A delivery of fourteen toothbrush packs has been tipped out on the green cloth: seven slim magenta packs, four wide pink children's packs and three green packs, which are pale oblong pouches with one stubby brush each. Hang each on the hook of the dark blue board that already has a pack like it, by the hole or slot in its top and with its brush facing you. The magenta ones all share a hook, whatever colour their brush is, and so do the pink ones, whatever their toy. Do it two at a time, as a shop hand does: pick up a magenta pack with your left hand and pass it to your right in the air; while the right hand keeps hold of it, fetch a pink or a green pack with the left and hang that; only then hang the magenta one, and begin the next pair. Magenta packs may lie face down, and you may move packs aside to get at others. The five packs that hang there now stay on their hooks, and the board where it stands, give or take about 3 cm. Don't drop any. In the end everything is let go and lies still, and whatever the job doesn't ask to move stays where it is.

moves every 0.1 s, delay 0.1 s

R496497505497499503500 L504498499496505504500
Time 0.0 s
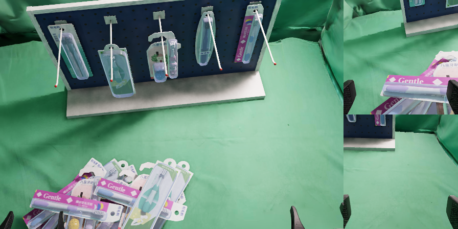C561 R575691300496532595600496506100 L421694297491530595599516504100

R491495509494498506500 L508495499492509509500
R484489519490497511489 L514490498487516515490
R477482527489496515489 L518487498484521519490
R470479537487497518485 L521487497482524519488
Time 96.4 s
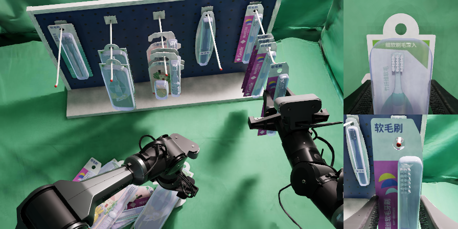C561 R554663357488523597599499512040 L496718321504600508586501449059

L497451505505498479490
L493447508509497470490
L491448511512496465490
L490449512517494464490
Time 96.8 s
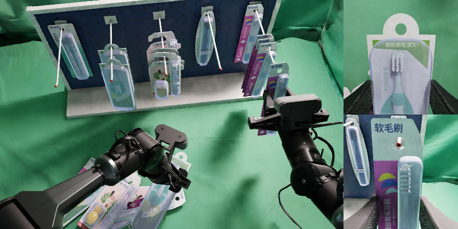C561 R554663357488523597599499512040 L493703323530594516586481452059

L490449513521493465490
L489449514526490470490
L488449516530488474490
L484452518533485480490
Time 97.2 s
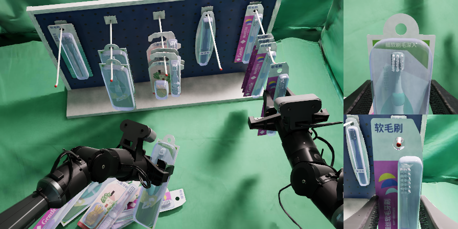C561 R554663357488523597599499512040 L489688326556571542580464453059

L479456520535483486490
L475458521536481491490
L474459519536481493490
L469461518534477499490
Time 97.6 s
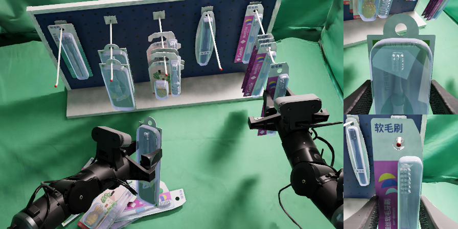C561 R554663357488523597599499512040 L481677332552542575586472456059

L466462516532474502490
L464466516525470508490
L465470516518468510490
L472477513510470512490
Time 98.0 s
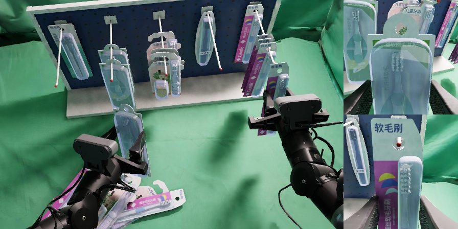C561 R554663357488523597599499512040 L470668337523519595597489479059

L480480510506473511490
L490486513503483507490
L495491518502490504490
L501495519502496501490
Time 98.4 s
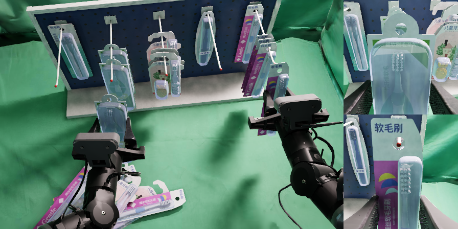C561 R554663357488523597599499512040 L465664341498516599600501501059

L503495519
L503494513
L505493507502502499490
L507493503502503498490
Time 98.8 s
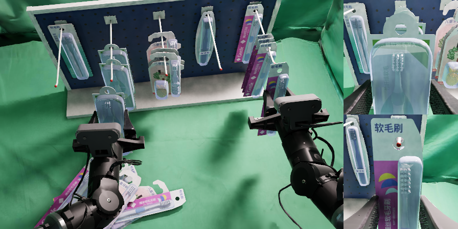C561 R554663357488523597599499512040 L463665345494516599600502505059

L508493502501503498490
L507493502501503498490
L507493502501502499490
L505494502
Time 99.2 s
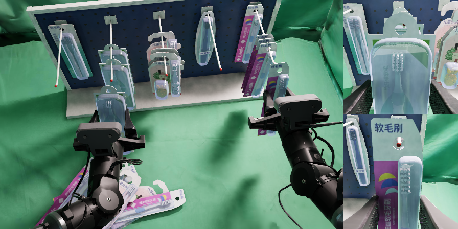C561 R554663357488523597599499512040 L464665346496516599600501504059

L503496501
L502498500
hold
hold
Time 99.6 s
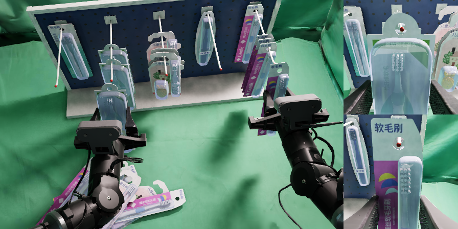C561 R554663357488523597599499512040 L465663346496515599600501504059

hold
hold
L501503506
L502505513500500499490
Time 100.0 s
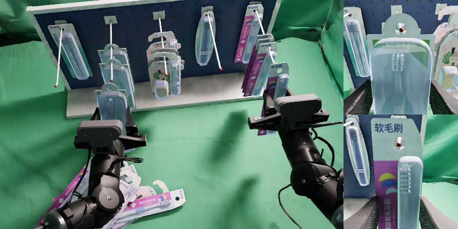C561 R554663357488523597599499512040 L465663346497515599600502503059

L501507518
L499506519
L498506519
L497506518
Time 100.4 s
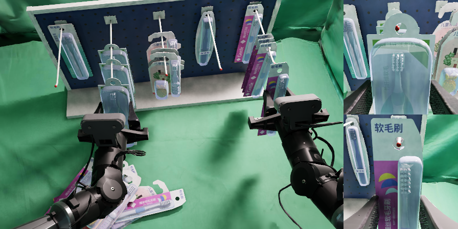C561 R554663357488523597599499512040 L465666352497515599600502503059

L497505521502499498490
L496505523504499498490
L496504528508500498490
L496503531511500499490
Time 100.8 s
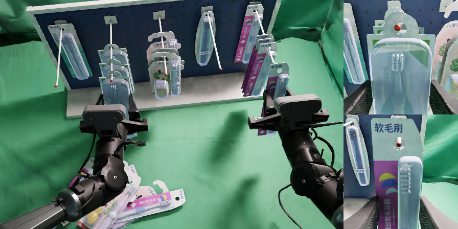C561 R554663357488523597599499512040 L465668360497512599600501503059

L496500528512499499490
L495499524511499499490
L496499515507499499490
L496499507504499499490
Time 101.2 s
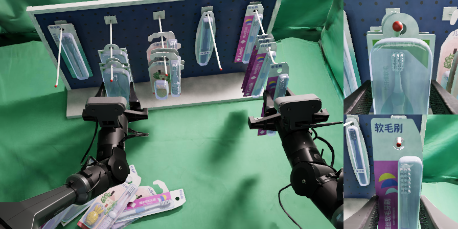C561 R554663357488523597599499512040 L464669368498502600600501502059

L496499503
L496499501
L496499501
L496499501
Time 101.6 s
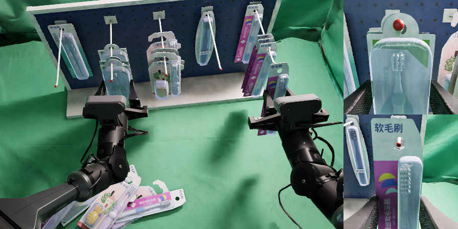C561 R554663357488523597599499512040 L464669368498501600600501502059

L496499501
L497499500
L497499500
L498499500
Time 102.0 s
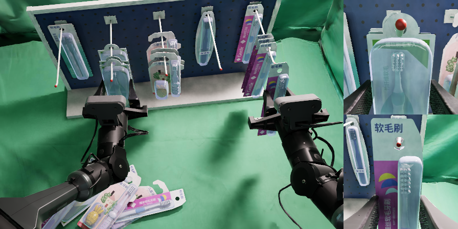C561 R554663357488523597599499512040 L464669369497500600600501503059

hold
hold
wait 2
L500500500500500500525
L500500500500500500525
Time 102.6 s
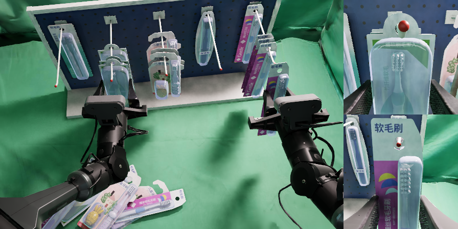C561 R554663357488523597599499512040 L464669369497500600600500503066

L500500500500500500517
hold
hold
hold
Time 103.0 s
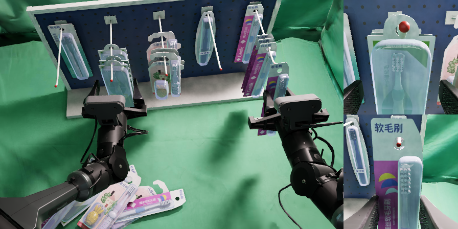C561 R554663357488523597599499512040 L464669369497500600600500503082

hold
L502500486
L503500472
R499503506 L501503463496504501500
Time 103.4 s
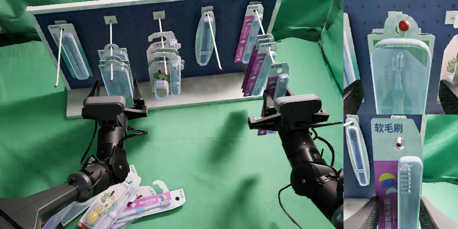C561 R554663357488523597599499512040 L464669366497500600600500503082

R499506512 L497504462492508503500
R498506516 L485513461484515506500
R498504518 L479523458476521509500
R499502518 L471532456472522511500
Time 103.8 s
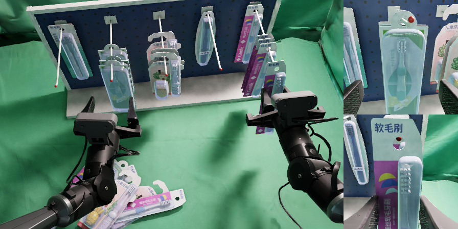C561 R553666361489525596599500512040 L459670353508513599600501491082

R499501518 L469535454470522512500
R499503520504501500490 L467537451470520512500
R498503523506501500490 L466537448470520512500
R498500527510500500490 L463538444469519513500
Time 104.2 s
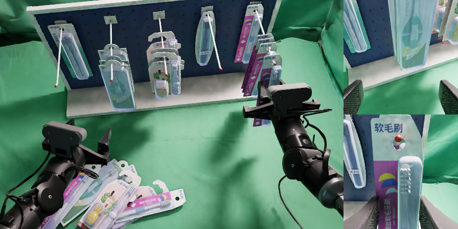C561 R553668368490523597599499511040 L446679339523545586596506471082

R497499530513500501490 L462537440468520513500
R497499527512499501490 L463533439469518512500
R497499523510499501490 L464527441471518512500
R498499513506499500490 L470520449476515510500
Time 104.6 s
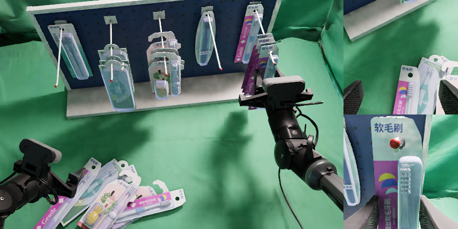C561 R552669377490511599599499511040 L432690320528574561589504454082

R498499506503499500490 L474515457479513508500
R499499501 L483509468485509505500
L489506477489507503500
L496504486493505501500
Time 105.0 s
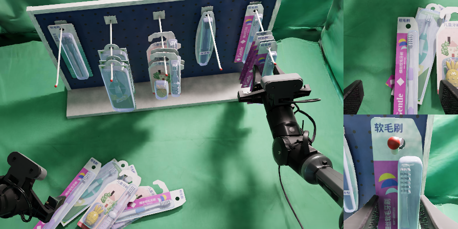C561 R552669379489509599599499511040 L424694310527585545584502446082

L500502492496504500500
L503502495497504499500
L503501496498503499500
L503501496498503499500
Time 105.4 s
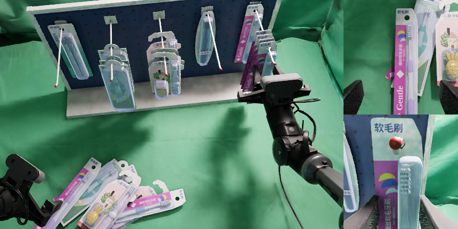C561 R552669379489509599599499511040 L423694309527586543583501445082

L503501496498502499500
L503501497498502499500
L502501498
hold
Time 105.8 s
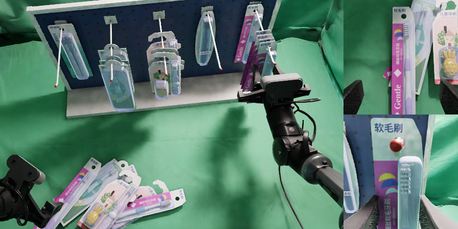C561 R552668379489509599599499511040 L424694308528587541583500444082

hold
hold
hold
R500500500500500500530 L494513491501500499482
R500500500500500500530 L487527481501500499482
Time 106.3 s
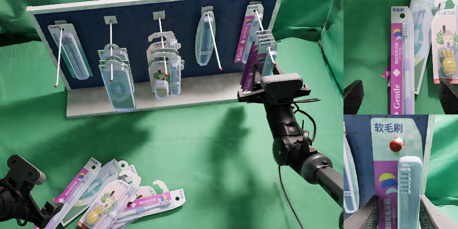C561 R552668379489509599599499511048 L423695307528587541582500443074

R501500487500500500520 L487543479501500499491
R502500475 L490550482
R501501468497499502500 L493546491
R499499468495498505500 L495540496
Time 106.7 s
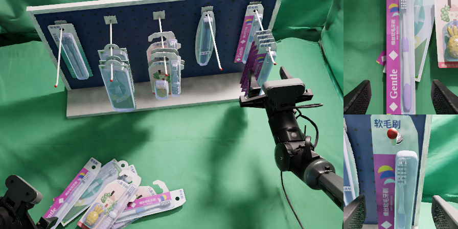C561 R553669373489510599599498511068 L420709300530586541581499442065

R491503472487495512500 L497530500
R484511475478492518500 L499524500
R475518475471492521500 L500515500
R470520474468494522500 L500509499
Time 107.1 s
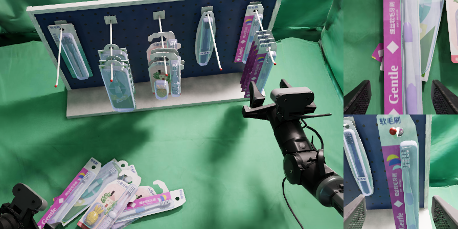C561 R550671365480525595597518515068 L419717301530586541581500442065

R468517474468497521500 L500505498
R466516473467499520500 L501504498
R466514473469501518500 L501504497
R467513473470503516500 L501504497
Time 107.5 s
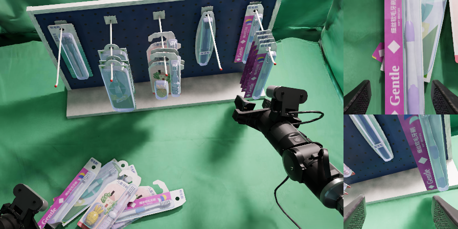C561 R540677357471552580591542505068 L419718301530586542582500442065

R472510475474505514500 L501503498
R476509478478505510500
R482508483484504506500
R487507488487503503500
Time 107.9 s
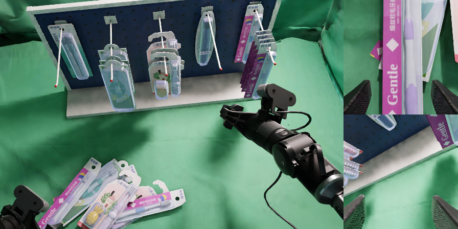C561 R532679350468566568583554488068 L419719300529586542582500443065

R492506492492501501500
R495504495495500500500
R497503496
R497503497
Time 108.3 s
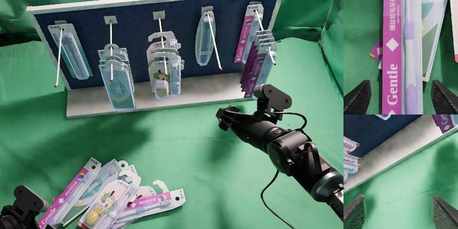C561 R531680349468569565582554483068 L419719300529586542582500443065

R497502497
R497502497
R497502497
R498501498
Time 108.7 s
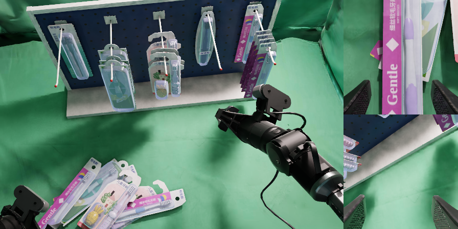C561 R531680349468570564583553483068 L419719300529586542582500443065

hold
hold
hold
L500500500499500500464
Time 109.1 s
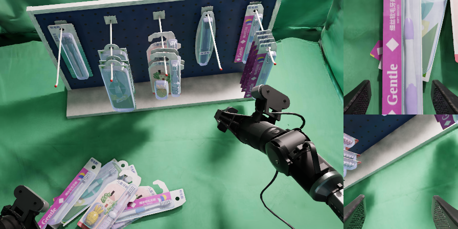C561 R531680348468570564583553483068 L419719300529586542582500443065

L500500500499500500464
L499499500499500500478
L499499500500501501490
L499499500500501501490
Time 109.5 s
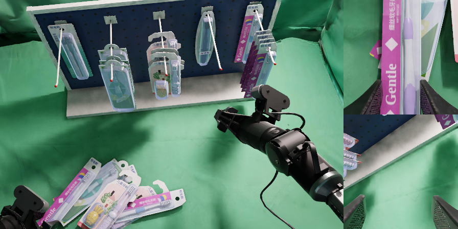C561 R531680348468570564583553483068 L419719300529586541583499444039

L499499501500501501490
R493498497498501501500 L500487501
R486497494495501502500 L501475502501500500490
R477495490492503503500 L509465505503501504490
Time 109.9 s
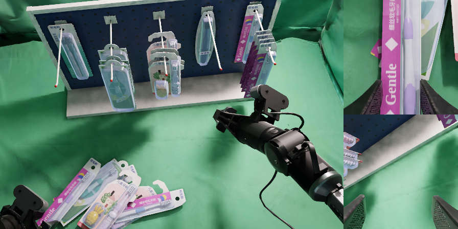C561 R528680347467571562582554481068 L418716300528587541583500444039

R473494487491504503500 L518460509503502507490
R468494483490506504500 L527463511504503508490
R465493482489507504500 L531467513504503508490
R463493481488508504500 L534473514505503508490
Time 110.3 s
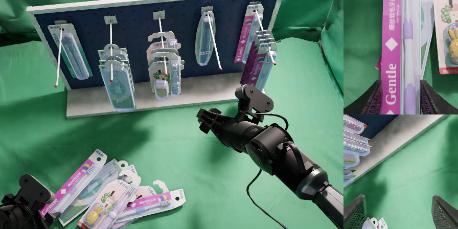C561 R517677342467576556578555471068 L427705303523588541578508439039

R463493480488509503500 L535476517507502507490
R465495480489510503500 L538477520511502507490
R467496481490511502500 L541476522513503506490
R470497484491511502500 L547477523515504505490
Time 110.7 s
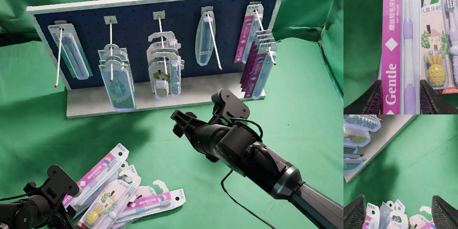C561 R503675335469581549572554457068 L439699308517587546573520435039

R473498486492510502500 L552478523516504505490
R478501490492510501500 L556480521518504505490
R481504492493510500500 L557481520520503505490
R488508497495508499500 L551484517518502504490
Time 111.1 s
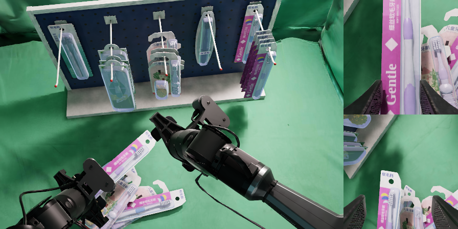C561 R494674331472585545565551444068 L457694314513580559565538434039

R494510501497505499500 L543485514517501503490
R498509504 L530488510513500502490
R500507505 L520490506510500501490
R501504504 L509493504506499500490
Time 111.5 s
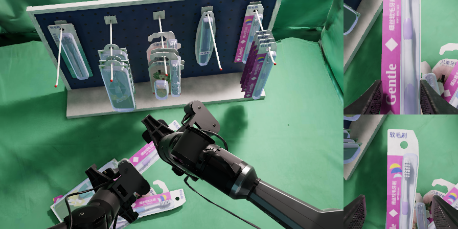C561 R491677331474587543564549440068 L469691318512570570562550439039

R502501504 L504495503503499500490
R502500504 L501496503
R502500504 L500496502
R502499504 L500496502
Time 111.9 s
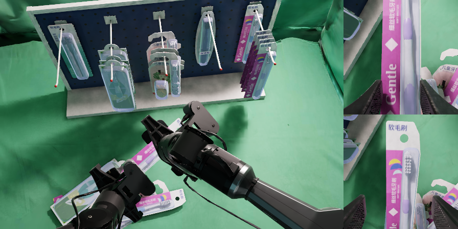C561 R491678331474587543564548440068 L470691318512569571562551440039

R502500503 L500496502
R502500503 L500496501
R501500503 L500498501
hold
hold
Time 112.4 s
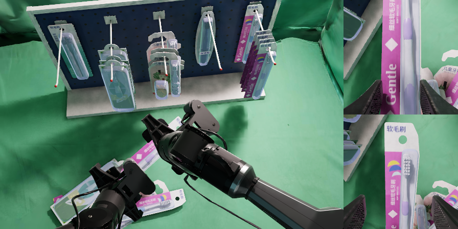C561 R491677332474586544564549441068 L470690319511569572562551441039

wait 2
R498511504499501500500
R495522509498502500500
R493527512
R494527511
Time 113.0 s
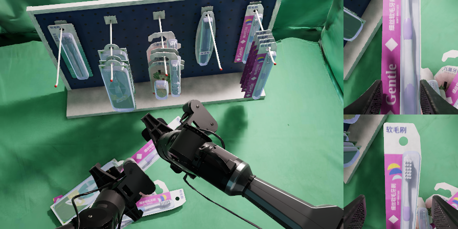C561 R490682334475587543563549439068 L470690319511569572562551441039

R495521509
R496517508
R497510504500500500461
R499506502500500500461
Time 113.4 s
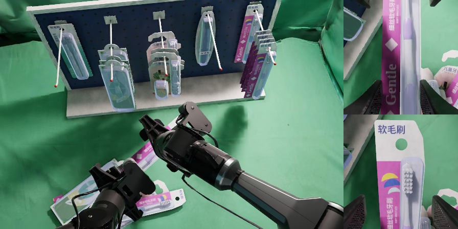C561 R488688337475587543563548439055 L470690319511569572562551441039

R500503500500501500475
R500501499500501500490
R500501499500500500490
R500501499500500499490
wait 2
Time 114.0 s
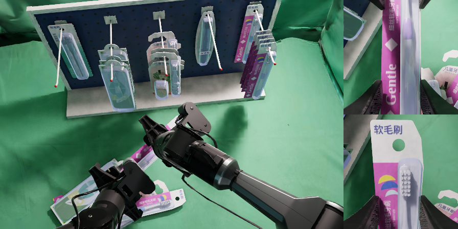C561 R488689337475587543563548439040 L470690319511569572563552441039

hold
hold
L500500499500500500528
L500500499500500500528
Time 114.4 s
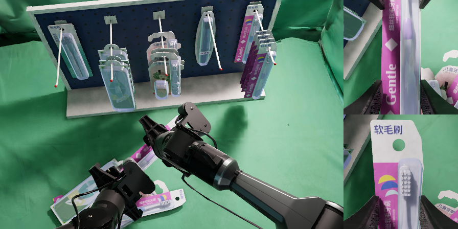C561 R488689337475587543563548439040 L470690319511569572563552441048

L500500499500500500518
hold
hold
hold
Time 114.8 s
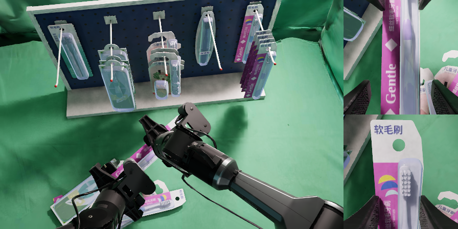C561 R489689337476587543563548438040 L470690319511569572562552441065

hold
L498491491
L496482482
R511499511504496500490 L491485482492496499514
R522500523509491499490 L487494486485492498514
R542494532516483498490 L482508491475489496526
